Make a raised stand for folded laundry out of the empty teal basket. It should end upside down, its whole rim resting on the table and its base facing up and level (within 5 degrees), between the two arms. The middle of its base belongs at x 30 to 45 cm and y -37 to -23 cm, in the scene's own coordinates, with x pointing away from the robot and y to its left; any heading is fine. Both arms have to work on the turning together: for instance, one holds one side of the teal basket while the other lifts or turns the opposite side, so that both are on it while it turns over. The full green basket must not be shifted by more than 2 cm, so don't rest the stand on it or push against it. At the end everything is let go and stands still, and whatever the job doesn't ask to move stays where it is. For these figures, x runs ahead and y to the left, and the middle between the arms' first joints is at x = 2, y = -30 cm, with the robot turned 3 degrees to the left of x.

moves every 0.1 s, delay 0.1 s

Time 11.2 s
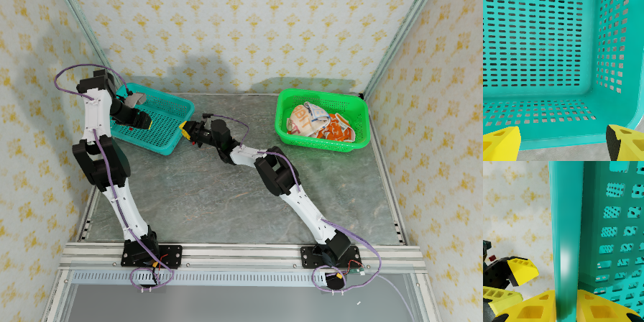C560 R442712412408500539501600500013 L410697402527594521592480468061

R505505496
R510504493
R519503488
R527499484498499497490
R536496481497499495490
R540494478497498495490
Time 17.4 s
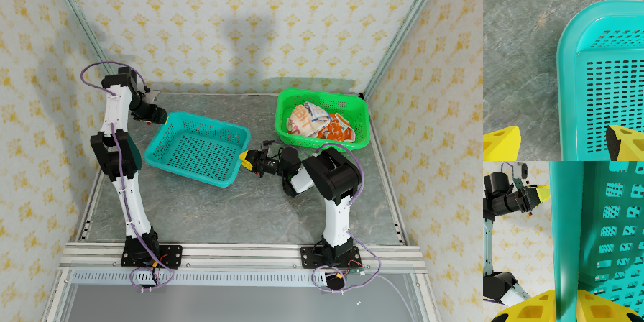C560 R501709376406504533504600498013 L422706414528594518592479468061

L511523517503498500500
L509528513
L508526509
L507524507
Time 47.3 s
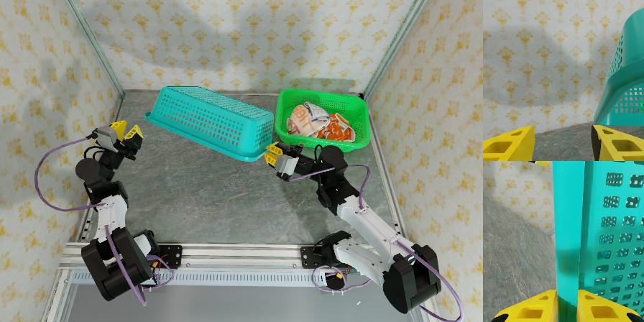C560 R520665355411503546527423558013 L419659375536481592593498463040

R513502497514499486490 L500494499500500503500
R514503494517498484490 L501489498502500504500
R514507492520497481490 L502487497503500504500
R512511490522495480490 L502487497503500504500
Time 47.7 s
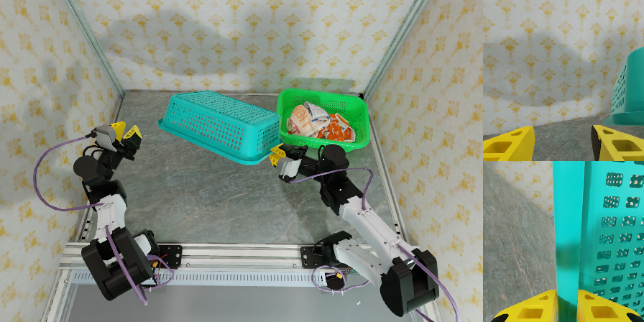C560 R525671357415513551519417552013 L418661376534485593593495465040

R511519489522494478490 L502487497503500504500
R510528489522494478490 L501491498502500503500
R508538490520494477490 L500497499
R507543492519495477490
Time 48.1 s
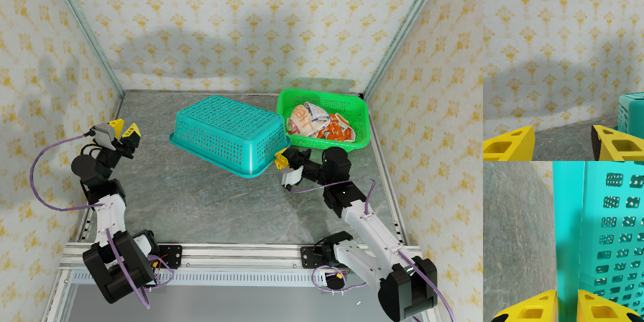C560 R529679356418521553500407537013 L418657375535484592593500465040

R506528495516496483490
R505526497515497486490
R504527498515497488490
R503525499515497490490
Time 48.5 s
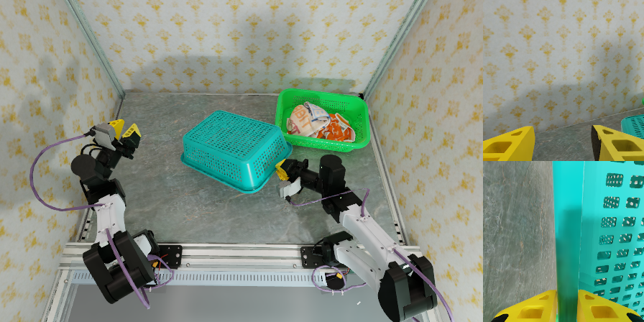C560 R532693355422532553482406529013 L418657375535484592593500464040

R501526501513497494490
R499524503512497498490
R498515503511497500490
R498517501508497501490
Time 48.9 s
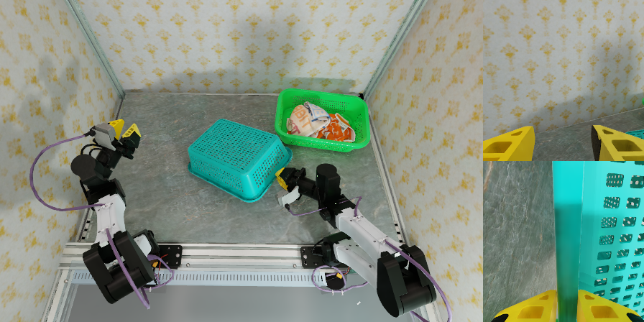C560 R533705354424534555475406523013 L418657375535484592593500464040

R499518501505498501490
R499522500503498499514
R500523499500498497508
R500526497498498495506
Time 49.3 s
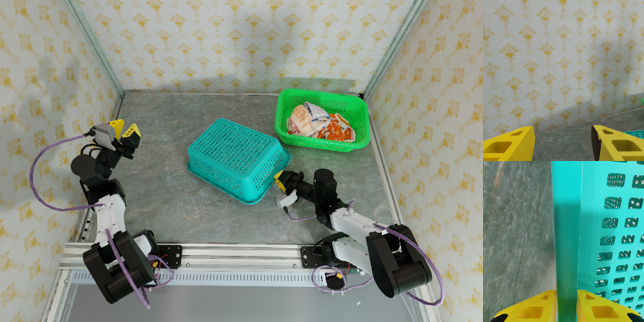C560 R533711355423532556475405519014 L418657375535484592593500464040

R500525499499498494500
R499527498499498494500
R500526498499498494500
R500519498500498495500
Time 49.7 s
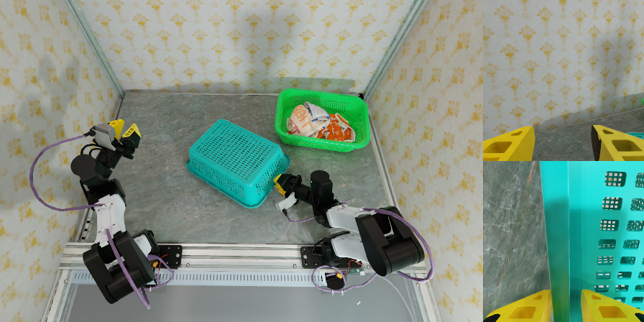C560 R534721355426539555469408525021 L418657375535484592593500464040

R498514498501497496500
R497512497501497497500
R497513496500497497500
R497512494500497497500
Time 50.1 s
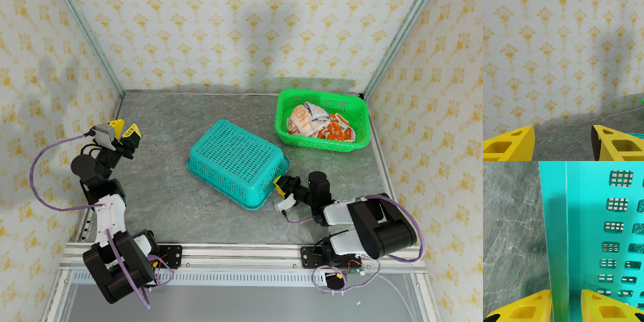C560 R534726356428543555466410526021 L418657375535484592593500464040

R497509494500496498500
R497510494499496498500
R498511494499496497500
R498512494499497497500
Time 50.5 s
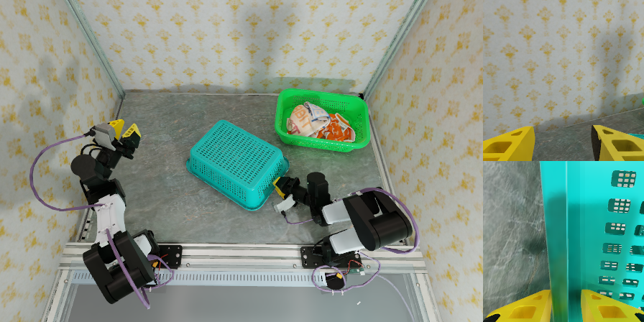C560 R534728356429544554465410527021 L418657375535484592593500464040

R497509494499497498500
R497507494499497498500
R497505494500496499500
R497505494500496499500
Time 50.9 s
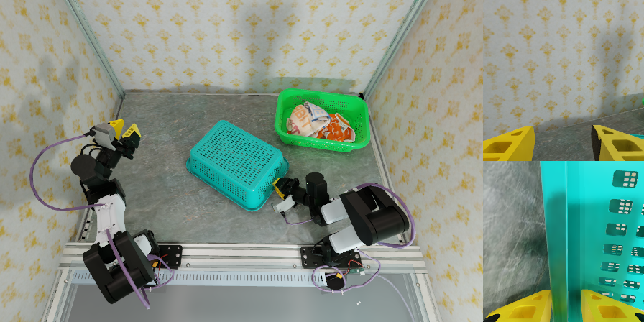C560 R534729356429545554464411527021 L418657375535484592593500464040

R497504494499496499500
R497504493499496499500
R498504493499497499500
R498504493498497500500
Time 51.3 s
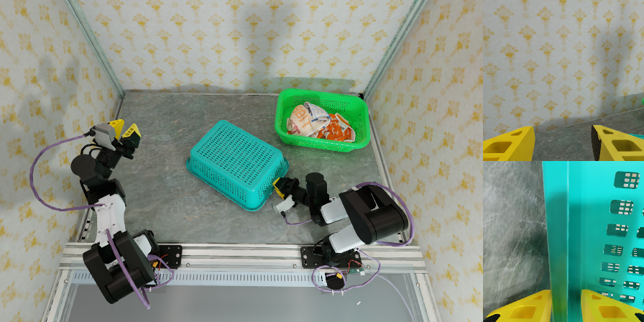C560 R534730356429545554463411526021 L418657375535484592593500464040

R498503494498497500500
R498502496
R498502496
R499502497
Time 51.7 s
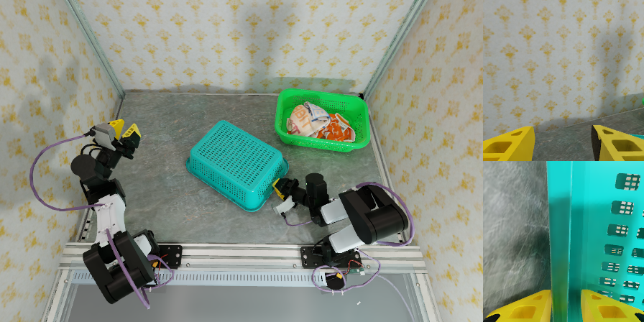C560 R534730355429546553462411525021 L418657375535484592593500464040

R499502498
R500502499
hold
hold
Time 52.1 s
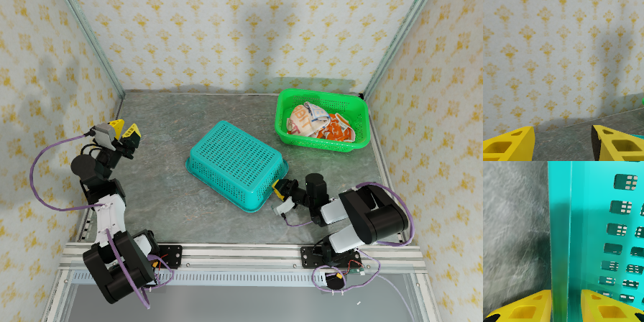C560 R533730354428546552462411526021 L418657375535484592593500464040

hold
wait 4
R507499496
R514499491
R521494484497502502500
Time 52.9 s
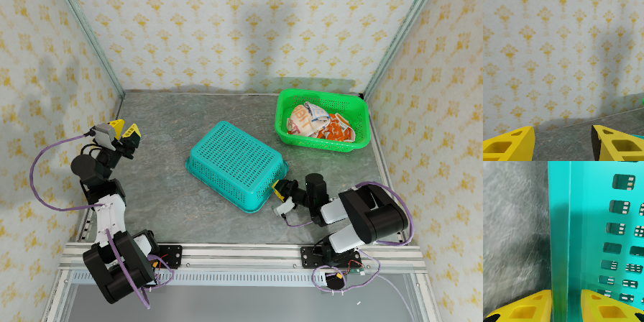C560 R534731354428547551462412527021 L418657375535484592593500464040

R525489479494504504500
R521483478487506507512
R517485476479507509512
R511486476473507510517
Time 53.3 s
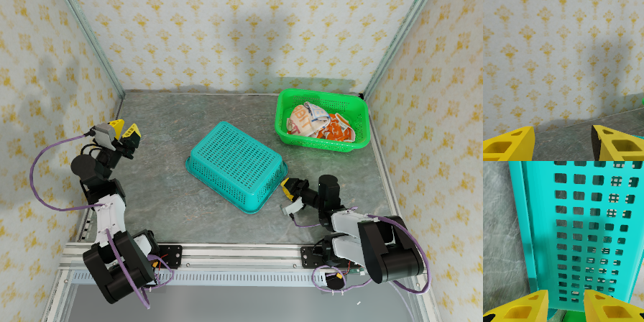C560 R542722352429541557468409526029 L418657375535484592593500464040

R508482481471508511511
R504483486475507509507
R503489487479506507500
R502499488483505505500
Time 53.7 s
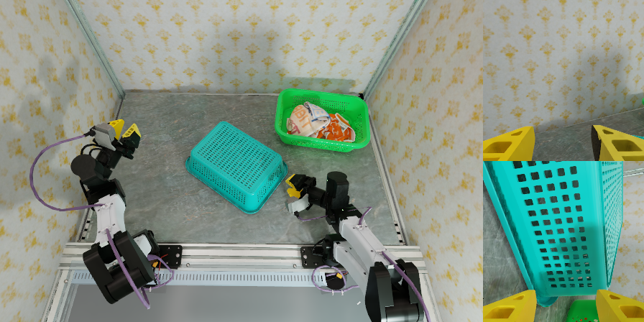C560 R544714349428543554478412541043 L418657375535484592593500464040

R502501492488504503500
R502499496492503502500
R501496499495502502500
R501494501498502502500
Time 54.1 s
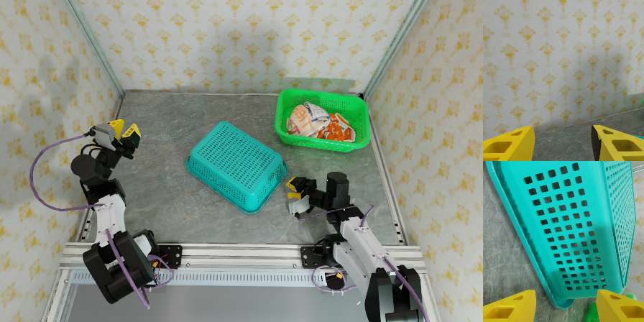C560 R544715346428548550480416551043 L418657375535484592593500464040

R501494502498502502500
R501495501
R500495501
R500497500
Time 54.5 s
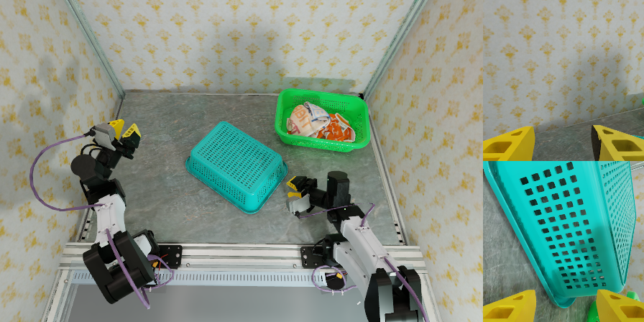C560 R544714346428548551482417553043 L418657375535484592593500464040

hold
hold
hold
hold
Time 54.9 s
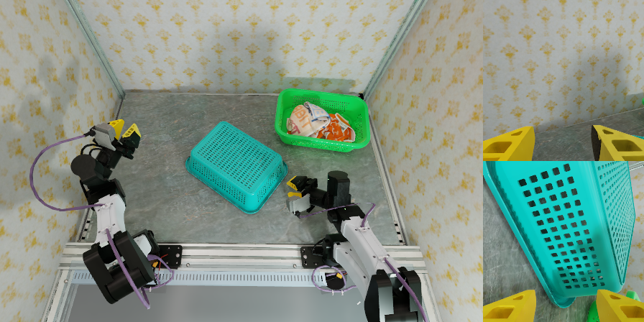C560 R544714346428548550483418554043 L418657375535484592593500464040

hold
hold
hold
hold
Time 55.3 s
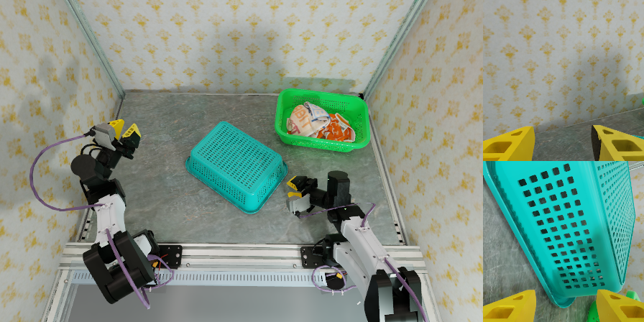C560 R544714346428548550483418554043 L418657375535484592593500464040

hold
hold
hold
hold
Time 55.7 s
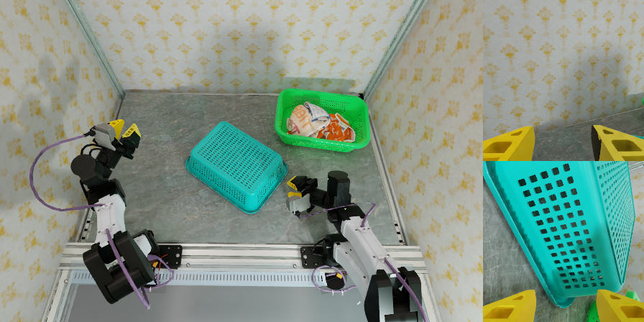C560 R544714346428548550483417554043 L418657375535484592593500464040

hold
hold
hold
hold
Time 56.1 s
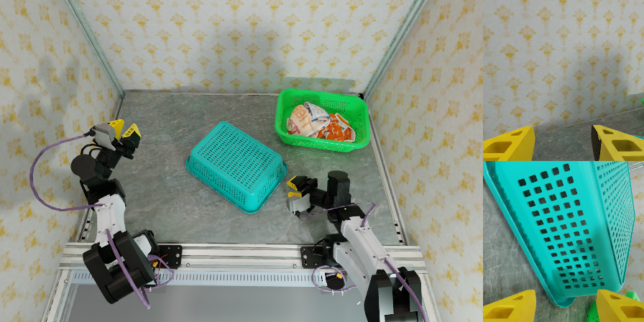C560 R544714346428548550483417554043 L418657375535484592593500464040

done
